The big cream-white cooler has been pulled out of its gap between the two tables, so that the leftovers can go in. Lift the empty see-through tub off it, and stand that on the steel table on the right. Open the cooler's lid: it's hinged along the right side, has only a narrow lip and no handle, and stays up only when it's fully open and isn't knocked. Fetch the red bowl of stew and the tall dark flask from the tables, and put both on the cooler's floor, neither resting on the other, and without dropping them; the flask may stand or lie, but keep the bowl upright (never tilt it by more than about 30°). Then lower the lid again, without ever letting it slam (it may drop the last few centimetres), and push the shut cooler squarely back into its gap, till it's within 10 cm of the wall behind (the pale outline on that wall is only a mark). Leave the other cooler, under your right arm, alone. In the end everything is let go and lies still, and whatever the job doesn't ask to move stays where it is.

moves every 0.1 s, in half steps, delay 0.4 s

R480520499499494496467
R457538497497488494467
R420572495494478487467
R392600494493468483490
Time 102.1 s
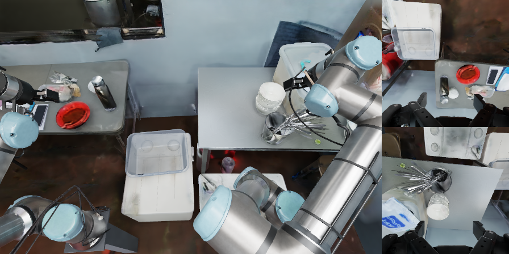C558 R596650384498588548400502492088 L367654372496588547400500492087

R365624490490460479484
R346640489490456475500
R336650487490452475500
R331656485489452473500
R329658484489452473500
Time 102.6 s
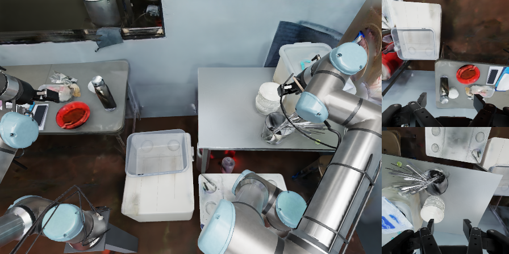C558 R586660384498589545402507482055 L367654372496588547400500492087

R329660484489452473500
R329662482489452473500
R328662480490452475500
R328662478490452475500
R328662476490454475500
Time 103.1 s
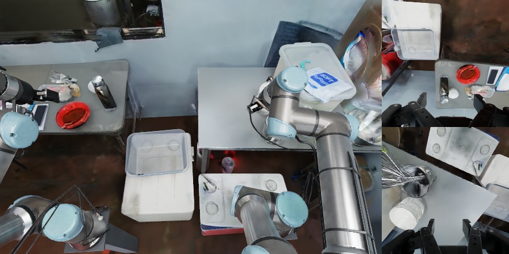C558 R562682383499592540411517458055 L367654372496588547400500492087

R330664476490454475500
R329664474490454475500
R331666473490456475500
R331666471490456475500
R331666471490458477500
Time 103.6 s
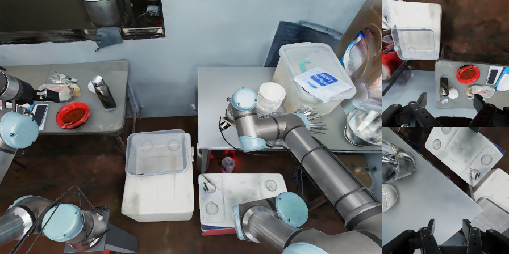C558 R536706380502594534427525436055 L367654372496588547400500492087

R331664473492458477500
R331666471492458479500
R333666471492458479500
R333666469490460479500
R335668469490460479500
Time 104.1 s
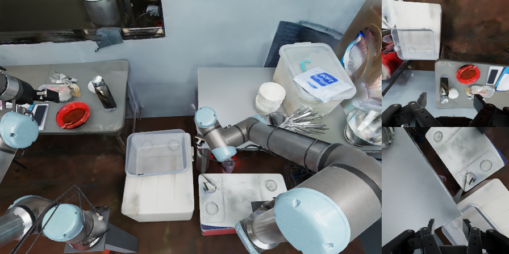C558 R511731376507595530447529420055 L367654372496588547400500492087

R334668467490460479500
R336668466492462479500
R336668464492462479500
R336670464492462479500
R338670464492462479500
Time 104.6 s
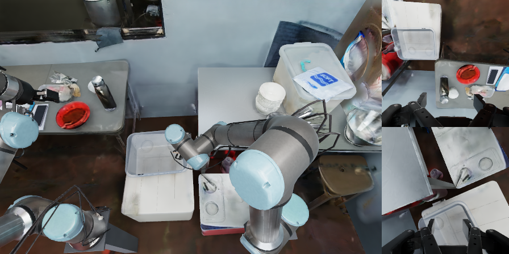C558 R486756372511596527468530410055 L367654372496588547400500492087

R338670462490462479500
R346662465491464481500
R354654465491466483500
R380628471493472485500
R401606476496478488500
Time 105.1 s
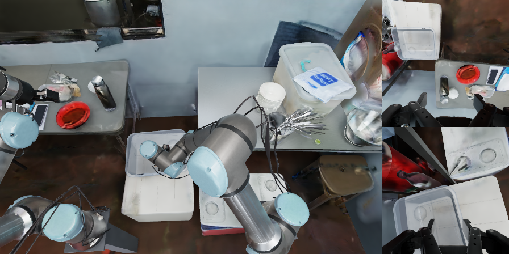C558 R462781367516595526490528405055 L367654372496588547400500492087

R434572483497484492500
R460544490499490494500
R479524493499494496500
R489512498
R494506499
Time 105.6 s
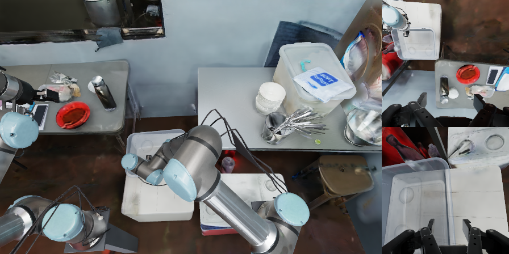C558 R443801363520595525506525403055 L367654372496588547400500492087

R496504501
hold
hold
hold
hold
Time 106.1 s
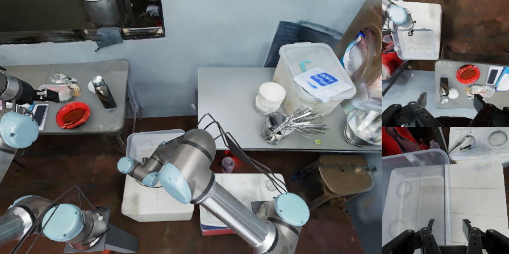C558 R440803362520594526509524403055 L367654372496588547400500492087

hold
R511524506
R520548511
R528576520
R535596525498500502500
R533604527
R529606528
R525598526
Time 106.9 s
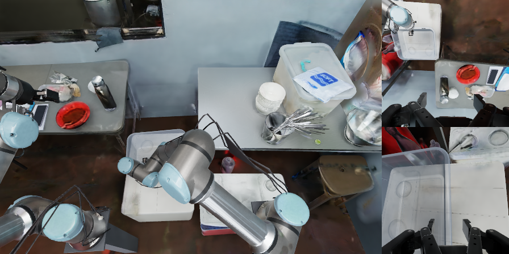C558 R441807363521594526509524403055 L367654372496588547400500492087

R520588525
R513562518500500500460
R510540513500500500460
R505524507500500500460
R503512504
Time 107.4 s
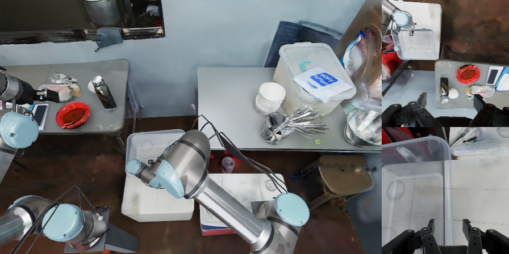C558 R445822367520595525509524403055 L367654372496588547400500492087

R500506502500500500461
R500502502500500500476
R500502500500500500482
R500502500500500500482
R503482493504500499482
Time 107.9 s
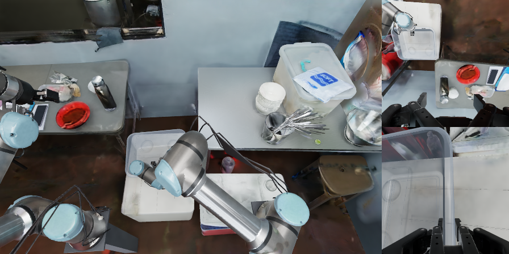C558 R446827369520595525509524403019 L367654372496588547400500492087

R508464487506500501490
R513440478510500500490
R514418471514500502490
R510416472514500502490
R508420476515500504490
R505442483511500502490
R504460489507500503490
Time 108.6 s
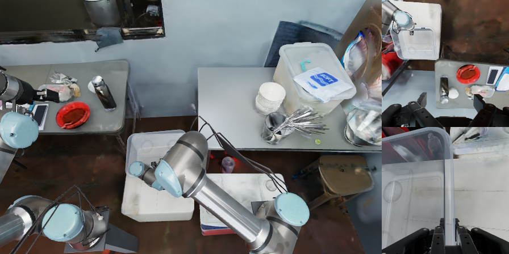C558 R448823367520594528510526404019 L367654372496588547400500492087

R501476494
R500484498
R498488498
R498490500
R498492500
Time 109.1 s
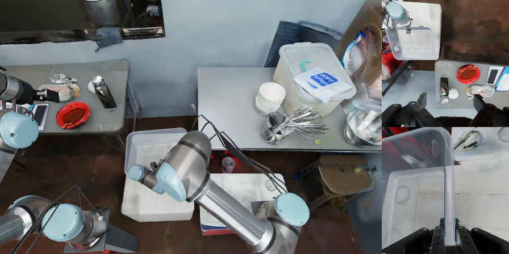C558 R449815364519592533510531406019 L367654372496588547400500492087

R498496500
hold
hold
hold
hold
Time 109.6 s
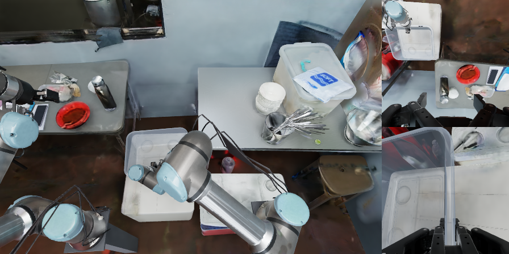C558 R449813364519592533509532406019 L367654372496588547400500492087

R497470505500504500490
R493440507500508500490
R484384515498514500490
R479338522498520500490
R472296529498524500490
R469266534496528501490
R467248536496530501490
R468238538496530501490
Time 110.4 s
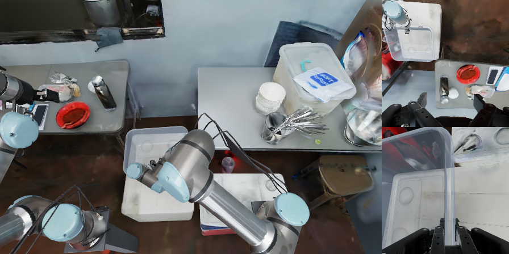C558 R448805365520592532506532405019 L367654372496588547400500492087

R470234539496532503490
R472232541496534503490
R485236543496542503490 L500528502493492495500
R497240545496548503490 L499556506488482490500
R523260551496560501490 L498606511477466482500
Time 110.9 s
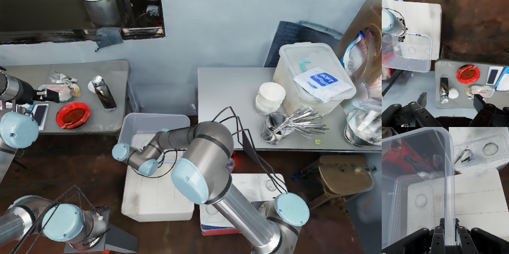C558 R442769370524593528492530405019 L367654372496588547400500492087

R545278553498570500490 L498648514467454475500
R577314560498582500490 L499688518459440470500
R600346565498590500490 L497714519454432465500
R625386570498594500490 L498732512449424464500
R644416573500596500490 L497742507445418462500
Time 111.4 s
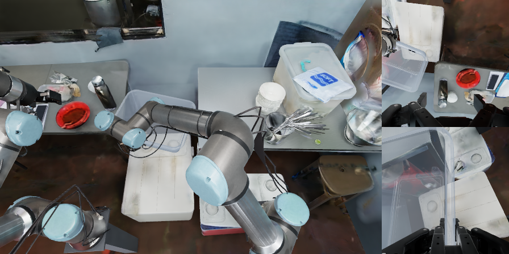C558 R441731377529594519468529410019 L367662373497591541402504483087

R659442579500596500490 L497746492441412461500
R672458583500596500490 L499748482439408461500
R685468587500596500490 L499748470435404462500
R696474591500596500490 L502746461431402463500
R701490596498592500490 L507744454427398463500
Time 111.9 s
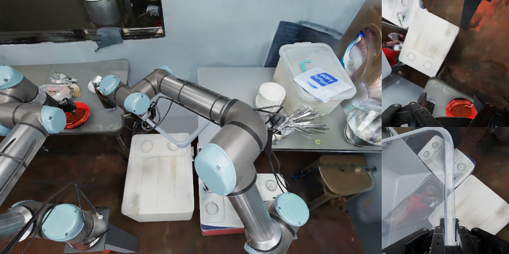C558 R458712388534594504430528434019 L366695376504599516417512446087

R703504600498588500490 L512742447421394464500
R686536597498570502490 L517742446415390465500
R667562592499556504490 L523740445411388466500
R635586579499540504490 L529740453407388467500
R608600567499528504490 L534740462403388467500
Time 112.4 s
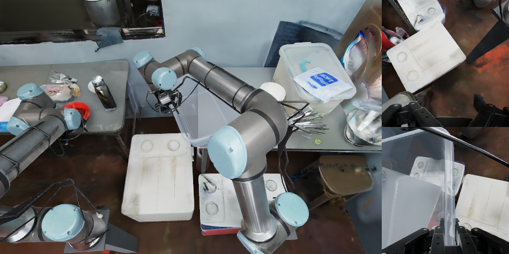C558 R486708402532594488407528475019 L367732371523596487456499410087

R575596548498518502490 L537740478404394469500
R548594531498510502490 L541742489404398469500
R527568518 L541742501408408471500
R515546508 L540744510412416470500
R509528503500500500532 L539744518420426473500
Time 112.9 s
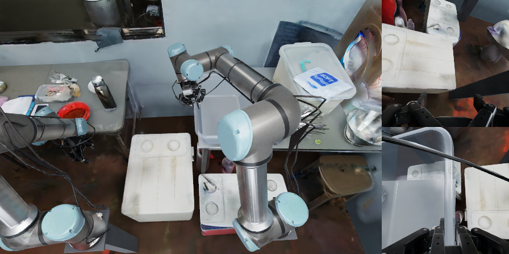C558 R508718415526595480403526498019 L371768365553578467507457410087

R504516499500500500532 L538744522427434474500
R502510500500500500532 L538742522435442474500
R502508498498500500532 L538740522441450475500
R493476505498500500521 L539736518447456476500
R486446511498500500506 L541732515454462477500
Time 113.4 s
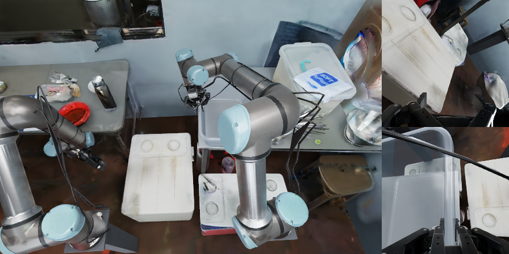C558 R511726417525595480403525500019 L377804366579552467531420448087

R475394520 L547710513461468482500
R468352528 L552690510469474485500
R503330518504500501500 L558646507478482489500
R539320506509498503500 L561608504485488492500
R597336484513498504500 L549568502491492495500
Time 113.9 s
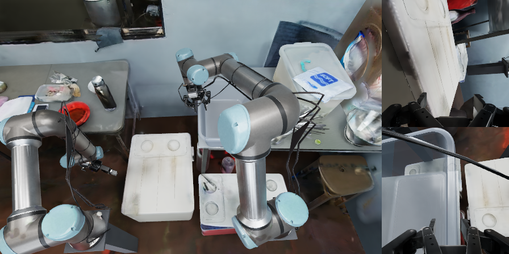C558 R510723418525595479403526500051 L382840370591533476529406480087

R641352469517496505500 L535538500496496499500
R669376456519496507500 L520520501
R684392447519496507500 L510510500
R662414451517496505500 L504504499
R639430457515496506500 L502502500
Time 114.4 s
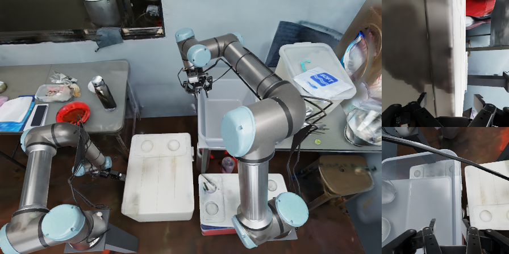C558 R515698419524596483403524500051 L390858371594527480526404491087

R594452468511496502500
R560470480507498503500
R533482489
R515490493
R508494497
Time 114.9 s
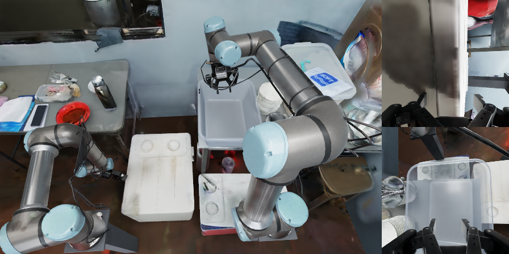C558 R539685412521597492402521500051 L391859371594527480526404492087

R502494498
R500496498
hold
hold
hold
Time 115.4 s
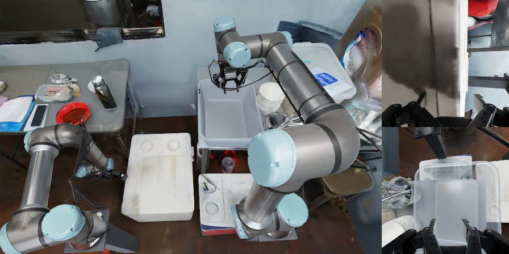C558 R544683411520598493402521500051 L391859371594527480526404492087

hold
hold
hold
L502500500
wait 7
L511496502
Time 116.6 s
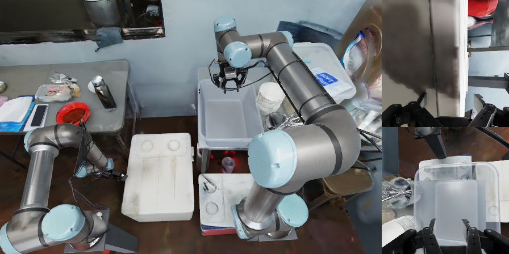C558 R543683411520598493402520500051 L392859371594527480526404492087

L512492502
L512488502
L511486502
L508484501
L506482501
L504478501
L502474502
L500470500
L500468500
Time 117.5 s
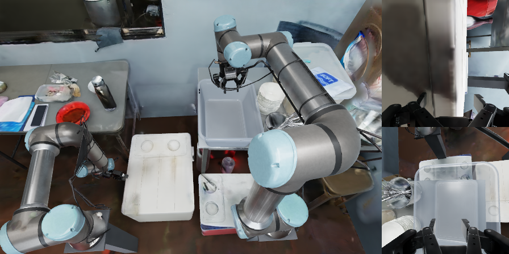C558 R543683411520598493402520500051 L393857371594527480526404492088

L500466500
L500466500
L500466500
L500466500
L500474500
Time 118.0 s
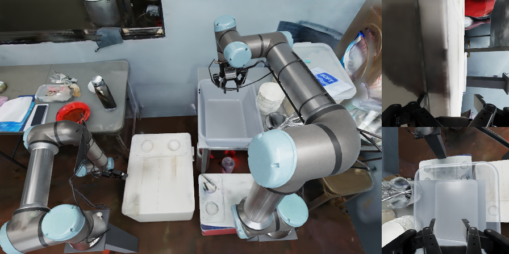C558 R543683411520598493402520500051 L393853371594527480526404492088

L500482500
L500488500
L500494502
hold
hold
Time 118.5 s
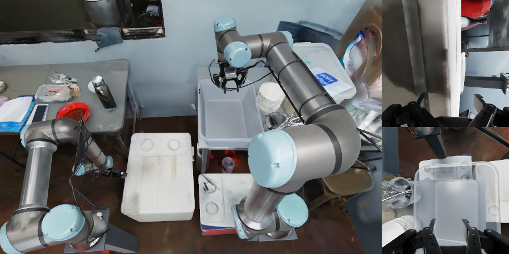C558 R543683411520598493402520500051 L394849371594527480526404492088

hold
L502498502
L504472501499500504500
L506444499500500510500
L514400498499500516500
L520366497499500520500
L532332497500500522500
L542308495502500522500
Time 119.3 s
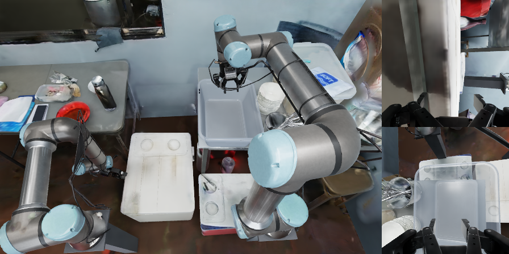C558 R543683411520598493402520500051 L394847371594528480527404492088

L558290494503500520500
L570280494503500516500
L586278494502500514500
L599280496502500510500
L615286495503500508500
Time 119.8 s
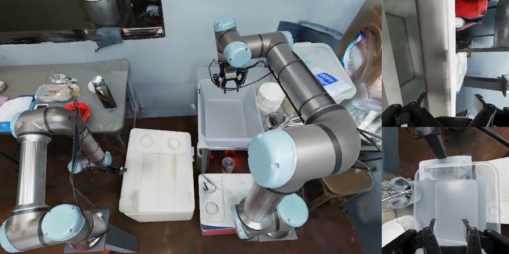C558 R543683411520598493402520500051 L398824371590538480537407492088

L627290495503500506500
L639298493511508502500
L650304489516514499500
L662314487522522496500
L672324486527528491500
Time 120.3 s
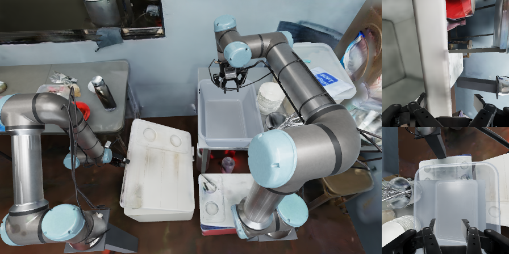C558 R543683411520598493402520500051 L412791370588544481543410491088

L684336486531532491500
L692348484533534489500
L705364486534534486500
L713376487534534486500
L717396488534534486500
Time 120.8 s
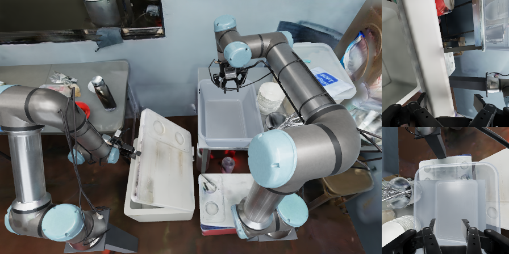C558 R543683411520598493402520500051 L436763369586545477541411478088

L719410490532534487500
L700432493530530487500
L680450495526528488500
L645466496521522490500
L617480499515516493500
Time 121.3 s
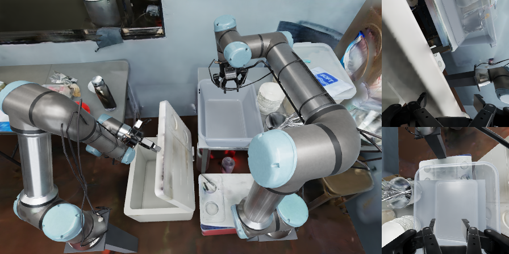C558 R543683411520598493402520500051 L467745368584544469529415457088

L589488499511512494500
L571492500510510496500
L549496500506506497500
L531498501
L506500501
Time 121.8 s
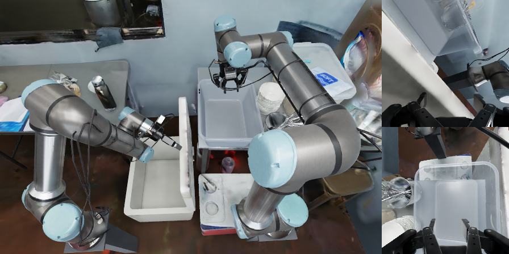C558 R543683411520598493402520500051 L490738367582544464518419444088

L486502500
L474502500
L465502500
L472500501
L480500501
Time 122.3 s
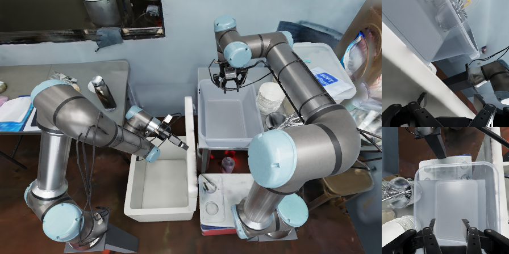C558 R543683411520598493402520500051 L496737367582544463516420442087

L488500502
L492500501
L496500503
hold
hold
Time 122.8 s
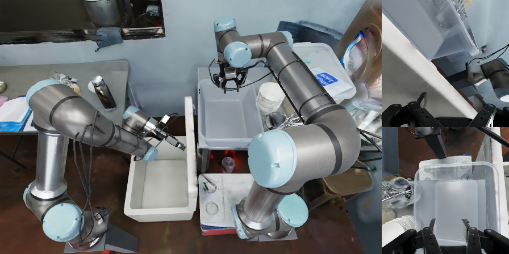C558 R543683411520598493402520500051 L492738367582544463516420442087

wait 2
L477502510499494504500
L450504518497488507500
L404508534492478513500
L364512547489470518500
L327516559486462523500
L302518567484456525500
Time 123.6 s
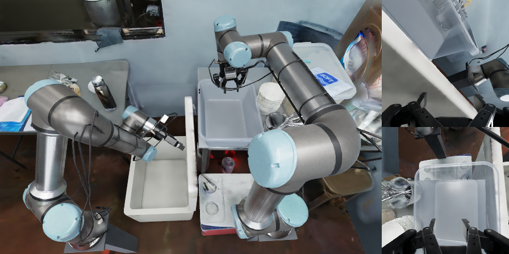C558 R543683411520598493402520500051 L490738368582544464517420442087

L285520572484452527500
L275520574483450529500
L271522574483450529500
L267522575483450529500
L267522573482450525500
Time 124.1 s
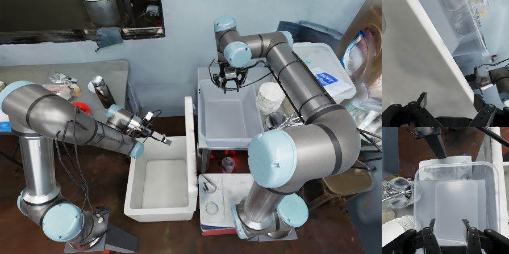C558 R543683411520598493402520500051 L467740376583551476535420452087

L265522572484450523500
L265522572485452521500
L264522570485452517500
L264522568486454514460
L264522568487454510460
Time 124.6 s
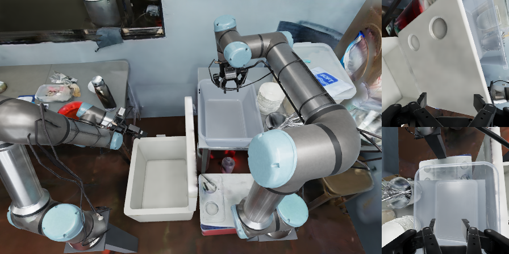C558 R543683411520598493402520500051 L432743388579561492557423471087

L263524564489456508460
L263526562490458504490
L263528560492458501461
L262528558493460497476
L262528558495460495489
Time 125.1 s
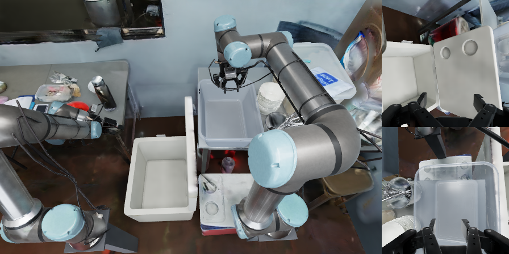C558 R543683411520598493402520500051 L397746399574567506567426492075

L262528556497462492489
L264528555497462492500
L264528555497462492500
L268528555497460494500
L272530554495460495500
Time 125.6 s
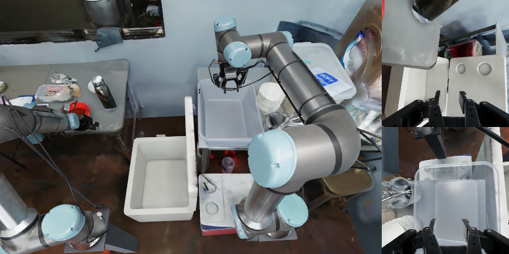C558 R543683411520598493402520500051 L362750409572567520567426509036

L276530553493460497500
L280530553492460499500
L295528550490462502500
L309528546490462504500
L340524539490468504500
